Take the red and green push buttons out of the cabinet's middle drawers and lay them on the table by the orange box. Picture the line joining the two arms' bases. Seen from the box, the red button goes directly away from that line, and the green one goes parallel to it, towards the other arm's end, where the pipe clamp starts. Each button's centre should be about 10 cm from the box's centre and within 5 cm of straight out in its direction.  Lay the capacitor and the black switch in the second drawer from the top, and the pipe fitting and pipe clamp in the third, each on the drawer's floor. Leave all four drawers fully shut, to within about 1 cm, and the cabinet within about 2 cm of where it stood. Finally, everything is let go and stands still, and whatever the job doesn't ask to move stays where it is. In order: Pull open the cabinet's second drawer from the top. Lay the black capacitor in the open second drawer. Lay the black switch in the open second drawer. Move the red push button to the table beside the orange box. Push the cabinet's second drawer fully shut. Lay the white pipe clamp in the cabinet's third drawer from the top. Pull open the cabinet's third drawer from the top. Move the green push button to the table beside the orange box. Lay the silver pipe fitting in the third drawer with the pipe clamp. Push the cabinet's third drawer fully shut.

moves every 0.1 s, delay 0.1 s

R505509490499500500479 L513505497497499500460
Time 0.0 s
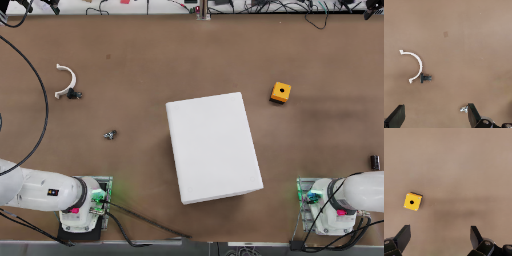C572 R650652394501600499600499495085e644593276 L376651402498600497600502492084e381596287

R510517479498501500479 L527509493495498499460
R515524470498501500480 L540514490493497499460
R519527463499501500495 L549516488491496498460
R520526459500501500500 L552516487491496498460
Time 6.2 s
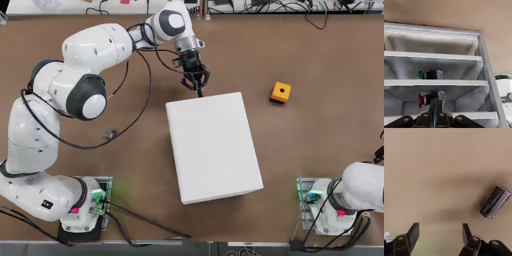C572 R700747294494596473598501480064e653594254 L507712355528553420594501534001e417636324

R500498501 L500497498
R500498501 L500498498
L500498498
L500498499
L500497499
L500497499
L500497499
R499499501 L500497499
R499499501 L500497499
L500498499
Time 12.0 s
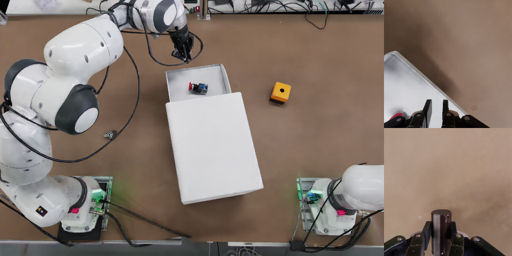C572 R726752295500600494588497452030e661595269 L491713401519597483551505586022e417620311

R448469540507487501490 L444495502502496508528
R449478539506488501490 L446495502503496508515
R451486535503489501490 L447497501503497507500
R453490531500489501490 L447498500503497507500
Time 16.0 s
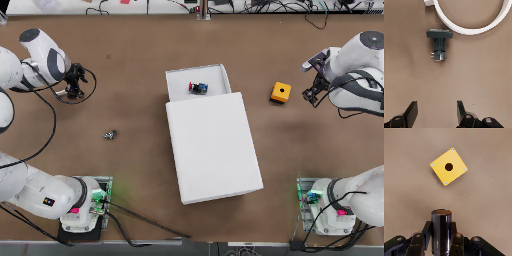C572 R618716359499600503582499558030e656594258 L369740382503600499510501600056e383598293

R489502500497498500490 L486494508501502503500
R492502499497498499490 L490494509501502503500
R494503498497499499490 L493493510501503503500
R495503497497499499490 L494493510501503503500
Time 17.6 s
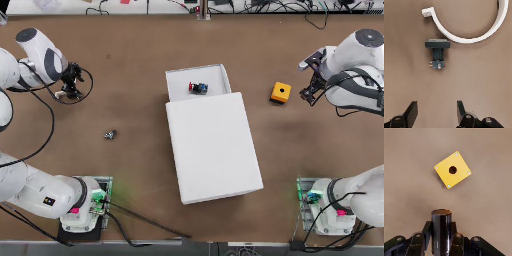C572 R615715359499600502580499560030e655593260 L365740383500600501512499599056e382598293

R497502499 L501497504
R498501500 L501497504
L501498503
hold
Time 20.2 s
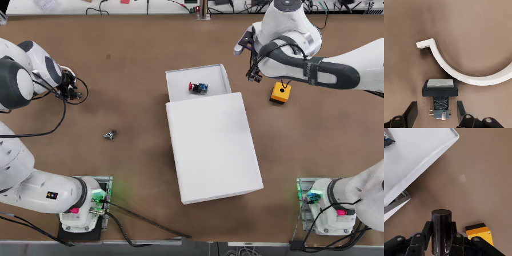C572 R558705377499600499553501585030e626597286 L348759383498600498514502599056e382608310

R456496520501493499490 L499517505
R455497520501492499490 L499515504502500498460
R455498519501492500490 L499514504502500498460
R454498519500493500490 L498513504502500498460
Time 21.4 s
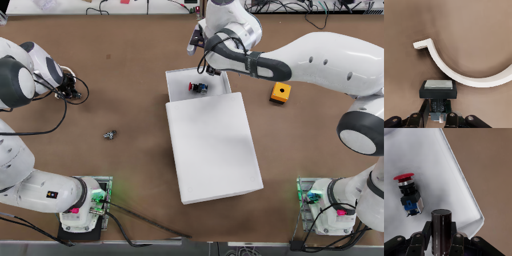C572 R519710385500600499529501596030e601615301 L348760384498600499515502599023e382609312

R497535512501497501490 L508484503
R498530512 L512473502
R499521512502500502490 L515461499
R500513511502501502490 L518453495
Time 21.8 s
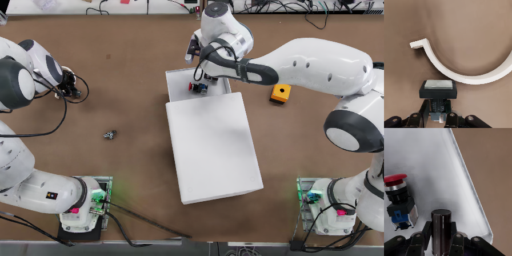C572 R518721385502600497525502597030e598619304 L349757386498600500515500599023e383607309

R501506511502501503490 L517453492
R501503510503501503490 L518453488500498497490
R501502510503501503490 L518454486500498497490
R502503509502501502490 L517457485
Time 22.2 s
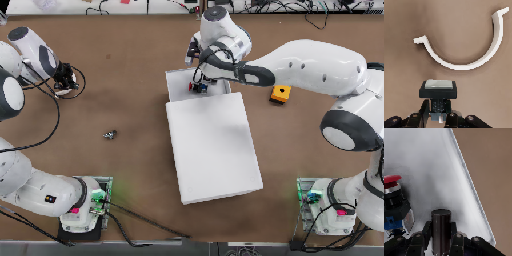C572 R518724385502600498525502597030e597621305 L352742387498600500515500599023e382601300

R503504508502501502490 L518457486
R503504508502501502490 L519456487
R503505508502501502490 L519458489
R503505508502501502521 L515471490
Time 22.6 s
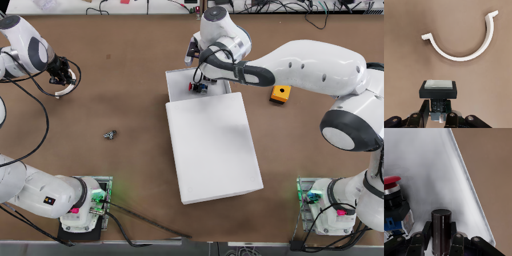C572 R517724386502600498525502597030e597621305 L356729386498600500515501599023e380597290

R503505508502501502521 L511484491
R503505508502501502521 L506496492
R503504508502501502514 L504503492
R504503507 L504504493
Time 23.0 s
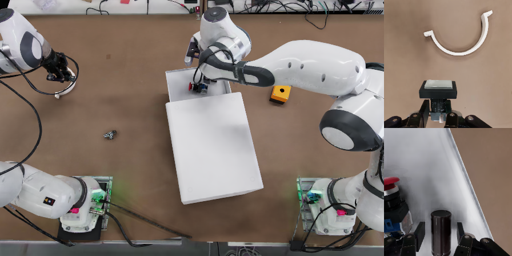C572 R517725386501600499525501597049e597621305 L358723385500600500514500599023e378595284

R505500504 L504503494
R504498502 L504502495
R503497501 L504502496
R503497501 L504502496
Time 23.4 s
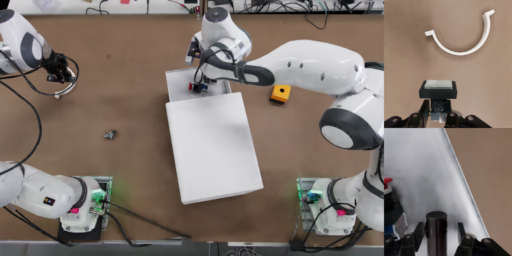C572 R517726387500600499525501597050e597621306 L358723385500600500514500599023e378595284

R503497501 L504502496
R503497502 L504502496
R503497502 L504502496
R504484501 L504501496
R504471501 L503500497
R504457500 L502499499
R504447499 L501498500
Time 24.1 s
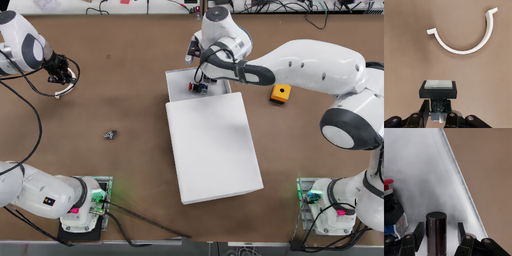C572 R517724388499600500525501597050e597621305 L359724384500600499514501599023e378595284

R505445495500500499514 L501498500
R504448492499500498514 L501498500
R501462483499501498513 L501498500
R498474476 L501498500
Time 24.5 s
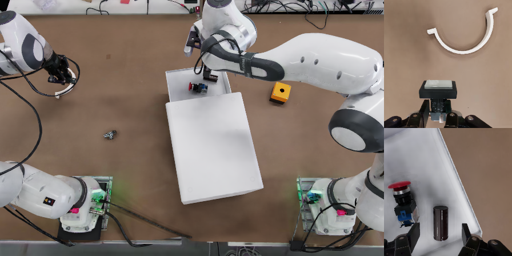C572 R516711387498600500525501597063e600617303 L359724384500600499514501599023e378595284

R495487471500501497500 L501498500
R495495468500502497500 L501498500
R498498469501503496500
R503497477501503496500
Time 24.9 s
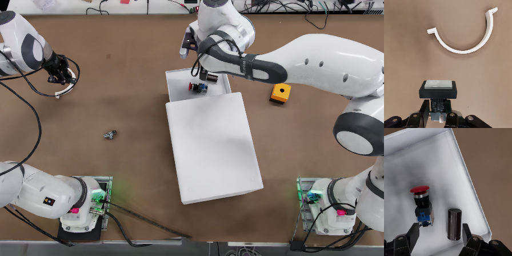C572 R511708380497600498523503597064e600615301 L359724384500600499514501599023e377595283

R506495482502503497500
R507494486503504497500
R507494487503504497500
R506495487503504497500
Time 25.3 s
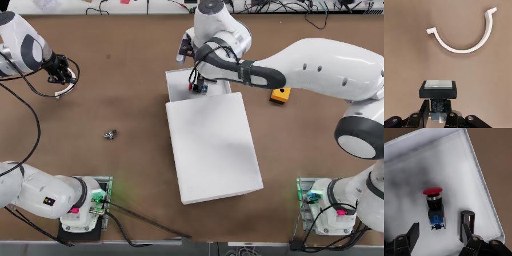C572 R510709375498600497523504597064e600615299 L359723383500600500514500599023e377595282

R505495488503503498500
R505495489504503498500
R506495489504503498500
R507494490504503497500
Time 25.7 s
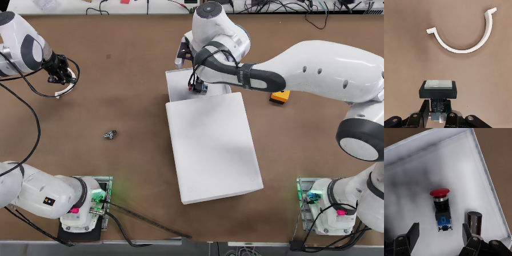C572 R508709372498600496523504597064e600614298 L359723383500600500514500599023e377595282

R508494493504503497500
R508493496504503497500
R509493498503503498500
R510493499503503498500
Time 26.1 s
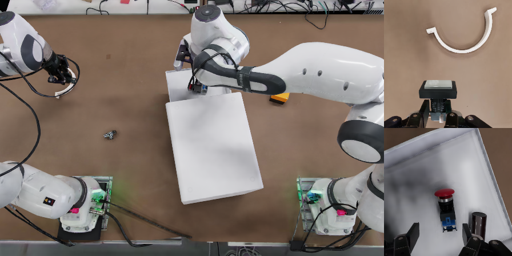C572 R508709370498600497523504597064e600614298 L359723383500600500514500599023e377595282

R510493499503503498500
R510493499503503498500
R510494499503503498500
R510494499503503498500
R508494499503503498500
R507495500503503498500
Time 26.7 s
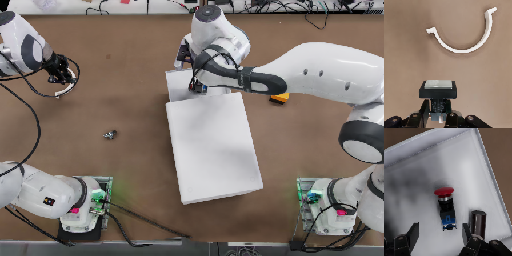C572 R508709370498600497524503597064e600613297 L360723383500600500514500599023e377595282

R506496500503502498500
R506496500503502498500
R506496500503502498500
R505496499503502498500
R505496499503502499500
R505496499502502499500
R505496499502502499500
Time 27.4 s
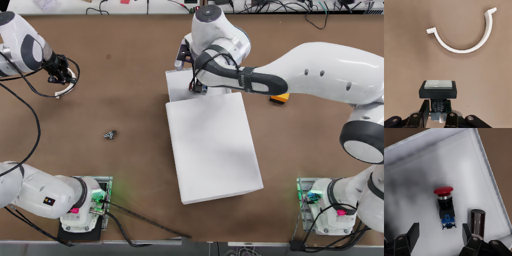C572 R509709370499600498524503597064e600613297 L359723383500600500514500599023e377595282

R505496499502502498500
R505496499502502498500
R505496499502502498500
R504501502502495499500
R502506505502488499500
R501515506502485499500
R500523507502485499500
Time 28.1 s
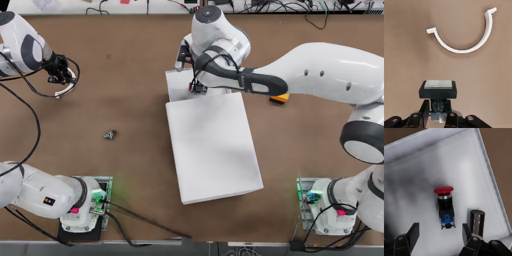C572 R509709370499600498519502598064e600613297 L359723383500600500514500599023e377595282

R499534508502489500500
R499542508501493500500
R500538507501496500500
R500530507
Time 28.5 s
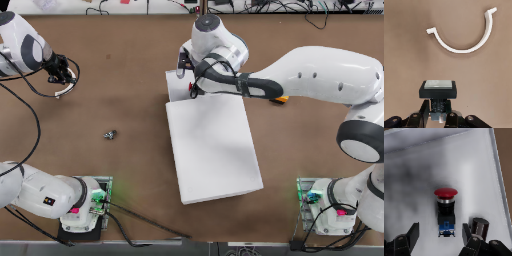C572 R509717370499600499511501599064e599614298 L359723383500600500514500599023e377595282

R500519507
R499511506
R500506506
R500505506
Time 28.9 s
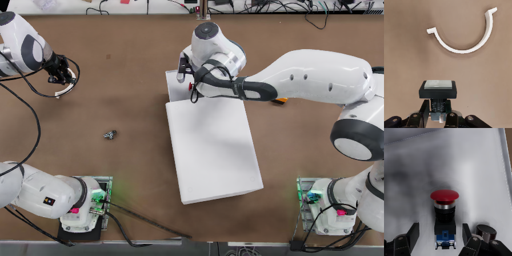C572 R509723370499600499511501599064e597616299 L359724383500600500514500599023e377595282

R500505506500497500460
R501505506500497500460
R500505506500498500460
R500505506500498500460
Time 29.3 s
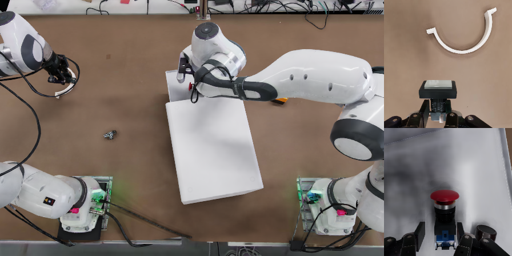C572 R509723370499600499510501599041e597616299 L359724384500600500514500599023e377595283

R500505505501498500467
R500505505501498500471
R500505505501498500471
R500505505500498500471
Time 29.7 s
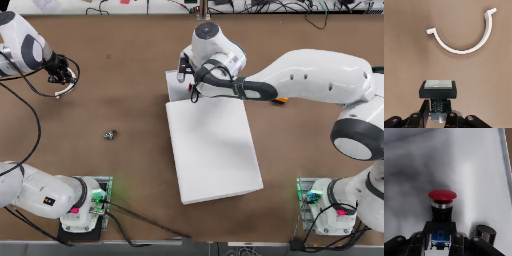C572 R509723371499600499510501599030e598616300 L359724384500600500514500599023e377595283

R500505505
R500505505
R500505505
R500505505
R506483505
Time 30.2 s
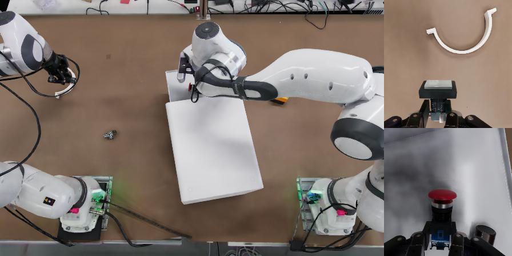C572 R509723371499600499509501600030e598616300 L359724384500600500514500599023e377595283

R513462506
R518440505
R523422501
R519433496
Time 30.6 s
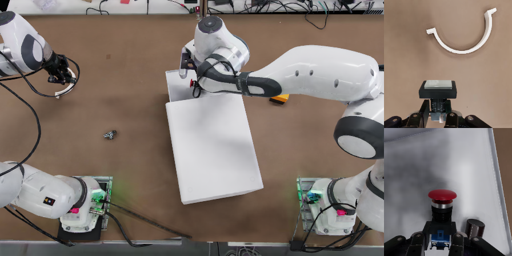C572 R511717374499600500509500600030e600615300 L359724384500600500514500599023e377595283

R514453493
R508475492
R505491492
R503497494
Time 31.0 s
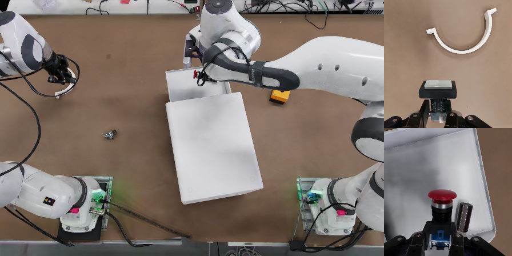C572 R515704374498600500509500600030e605610297 L359724384500600500514500599023e377595283

R503498495
R503497496
R503497497
R503497497
R503497497
R503497497
R503496497
R503496497
R503496497
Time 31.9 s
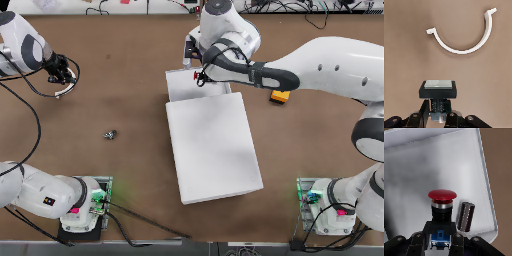C572 R515704373499600500508500600030e605610297 L359724384500600500514500599023e377595283

R502496498
R515496503500499499490 L514497499500503500490
R529497508500497499490 L529494499500505500490
R541497512500496499490 L541491498500507500490
R549495514500496500490 L549488496500507500490
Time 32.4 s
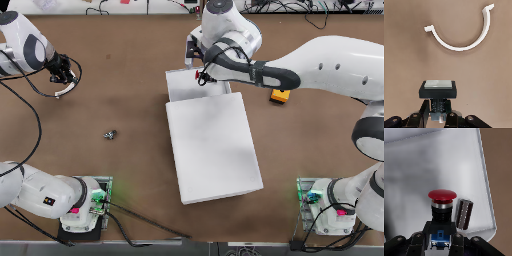C572 R518705375500600499507501600030e606609297 L363724384500600500517500599023e378595283

R551493513500496500490 L551485494500507500490
R550492512501496501490 L551483492500506499490
R547493511501496502490 L549481490500506499490
R546494511502496502490 L548480489500506499490
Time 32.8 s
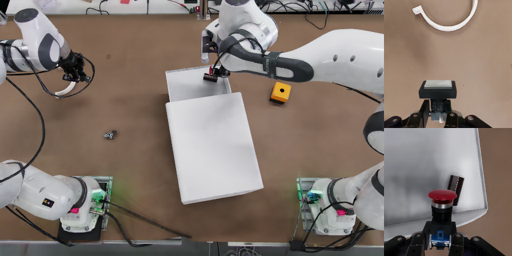C572 R532705381501600498502502600030e611607297 L377722385499600500525500597023e380594282

R545496511502497502490 L547480489500506499490
R545498512501497502490 L547481489500506499490
R544501512501496502490 L547481490500506499490
R543504512501496502490 L547482490500506500490
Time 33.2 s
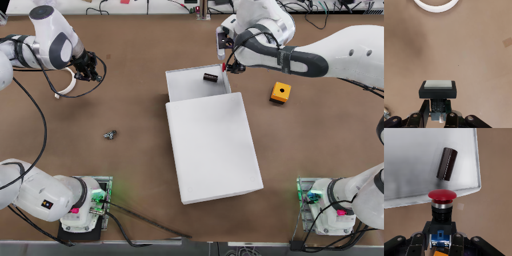C572 R546705385502600499497501600030e616604296 L392719384499600500532500595023e381594280

R541507511501496502490 L547482490500506500490
R540510511501497503490 L547482490500506500490
R539513510501497503490 L546482490500506500490
R538515510501497503490 L545482491500506500490
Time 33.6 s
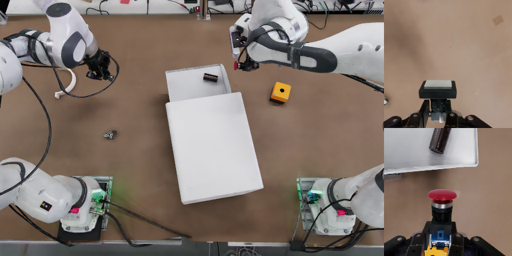C572 R558710390502600499492502600030e620603297 L406716383499600500539500592023e383594279

R537516510501497503490 L545482491500506500490
R536516510501497503490 L545483492500506500490
R536516511501497503490 L545484492499506500490
R535517511501497503490 L546485493499506500490
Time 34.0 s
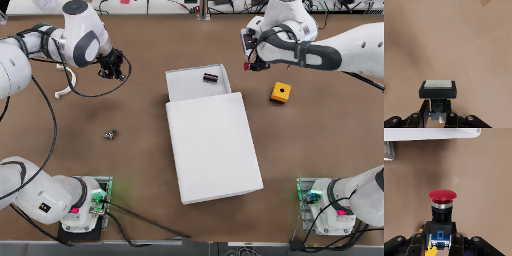C572 R570716394503600499488501599030e622603298 L420712382499600501547500589023e385594278

R535518512501497503490 L546487494499506500490
R534519513501497504490 L547488495499506500490
R534521515501497504490 L548491496499505500490
R533522516500498504490 L549492497499505500490
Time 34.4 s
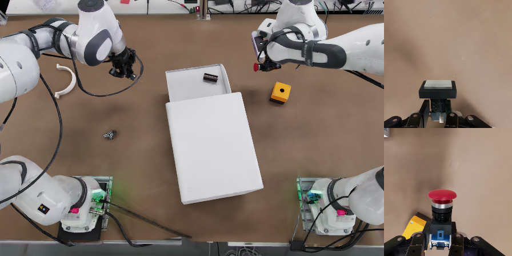C572 R582722398503600499483501598030e625603300 L434708380499600501554499584023e388594278

R532523517500498504490 L550493498498505500490
R532524517500498503490 L550494498498505500490
R531524518501498503490 L551495498498505499490
R531524518501498504490 L551496498498505499490
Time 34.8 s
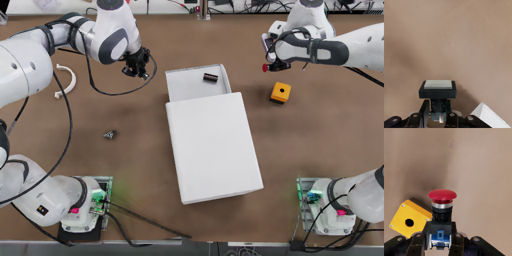C572 R594729402503600499478502598030e626605303 L447705380499600502560499580023e392595281

R531524518501498504490 L552497497498505499490
R532524518501498504490 L552498497497505499490
R526527516501499503490 L553499497497505499490
R520531514501500503490 L554500497497505499490
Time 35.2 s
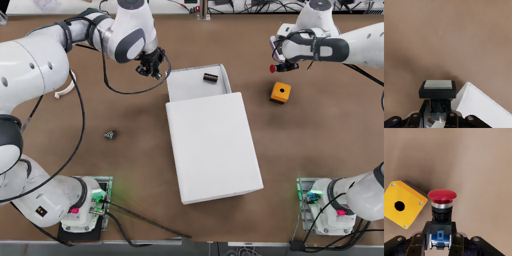C572 R605736406502600499474502596030e628607308 L461704379499600502566499575023e397597284

R510537511501500503490 L554501497497505499490
R503542509501501503490 L553502496497505499490
R498546507501502503490 L549506497498505499490
R496547507501502503490 L546510497498505499490
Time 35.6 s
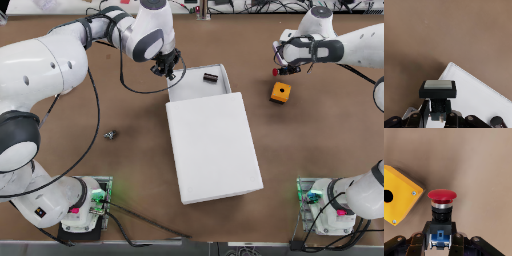C572 R610747407502600499472502596030e627611313 L476705379498600502571500570023e403600288

R495538507501502503490 L535521497498505499490
R496527508501502503490 L525529498498505499490
R496513510501502503490 L516525499498504499490
R496504511502502504490 L510524502499503498490
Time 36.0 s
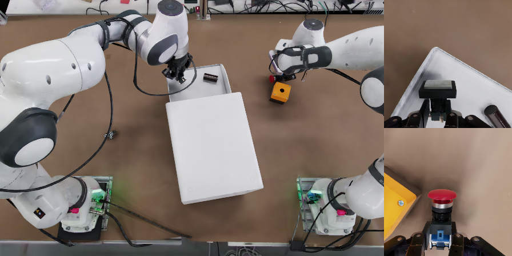C572 R610759406503600498472503596030e625616319 L484711378498600501575501566023e409603292

R496499511502502504490 L508521502499503498490
R496499510502503503490 L507518501500502497490
R496500509502503503490 L507516501500502497490
R496500509502503503490 L506514500500502497490
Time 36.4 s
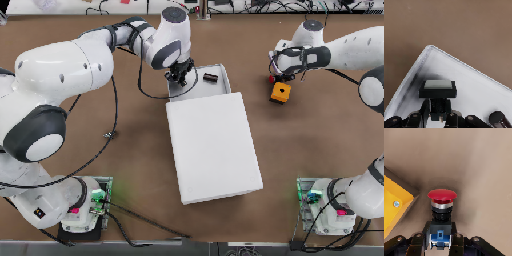C572 R610760407502600498471502596030e625617320 L486717378497600500576502565023e411605295

R496500509502503503490 L505511498499502497490
R496500509501503503490 L504509498499501497490
R496500508501503503490 L504509497499501497490
R497501508 L504510497499501497490
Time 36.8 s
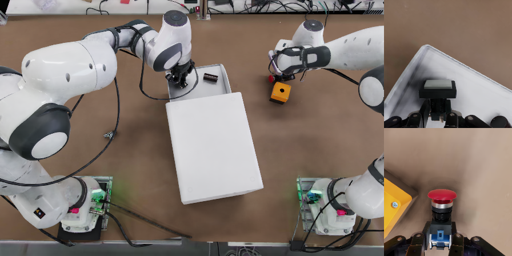C572 R610760407501600499472502596030e625617320 L486721379497600500576502565023e413607296

R498501507 L504510497500501497490
R498501507 L504510497500501497490
R498500507 L504507497499501497490
R498500507 L503507496499501497490
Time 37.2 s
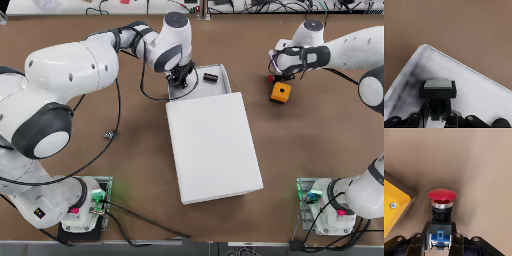C572 R610760408501600499473502596030e625618320 L486722379497600501576502565023e413607296

R498500506 L504507496499501497490
R498500506 L503507496499501497490
R498500506 L503507496499501497490
R498500506 L504507496499501497490
R498500506 L503507496499501497490
R499501506 L503507496499501497490
R500501504 L504507496499501497490
R500501503 L504507496499501497490
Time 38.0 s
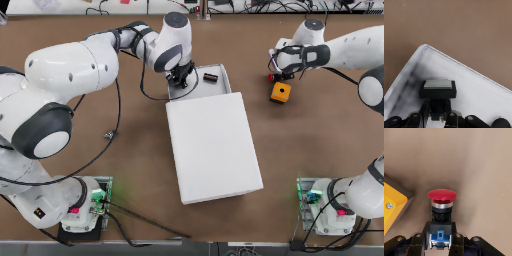C572 R609760409500600499474501596030e625618320 L486722379497600501576502565023e413607296

L503507496499501497490
L503507496499501497490
L503507496499501497490
L503507496499501497490
L503507496499501497490
R500500500500500500521 L503502496499500497490
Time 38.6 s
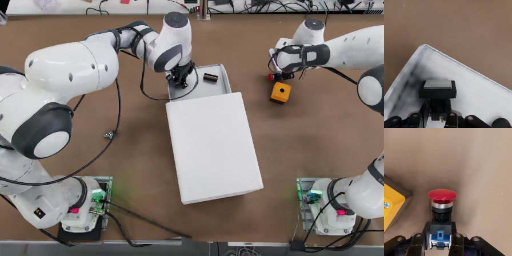C572 R609760409500600499474501597030e625618321 L486722379497600500577502564023e413607296

R500500500500500500521 L503498496
R500500500500500500521 L503498496500500497522
R500500500500500500514 L503498496500500497522
L503498496500500498522
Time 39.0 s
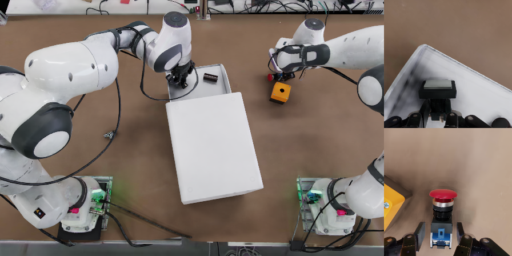C572 R609760409499600499474500597049e625618321 L486722379498600500577501564027e413607296

L502498495499500498513
L502497495
L502496496
L502496496
L502496496
L502496496
L502496496
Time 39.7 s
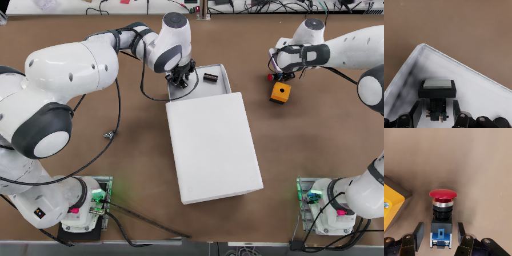C572 R609760409499600499474500597050e625618321 L487722379498600500577501564045e413607296

L501496497
R500488499 L500496497
R500475499 L500496498
R500463499 L499482498
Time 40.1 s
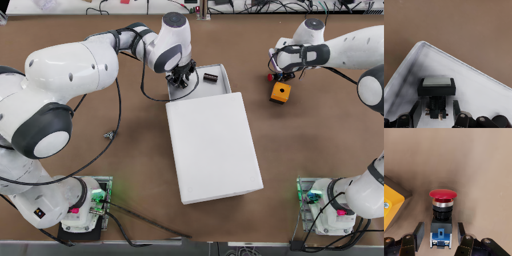C572 R609760410499600500474500597050e626618320 L487722379500600500577501564045e413607296

R501453497 L499468498
R502447493499500499514 L501464505497498496460
R504445491499500499514 L502464511494497493460
R506446490498500498513 L503476522489495489460
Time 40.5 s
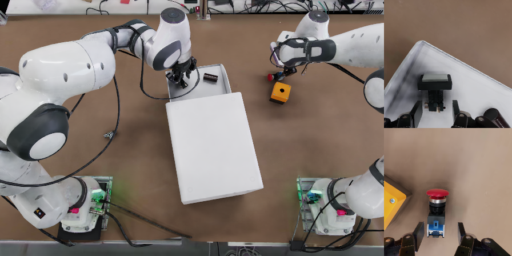C572 R607750412498600501474498597057e627614317 L489717379503600499576498565035e412606296

R508448488498500497500 L504489533485494486474
R508462488498500497500 L506499539483493484490
R509476489498500496500 L511507544482493483500
R509488489498500496500 L516511545482493482500
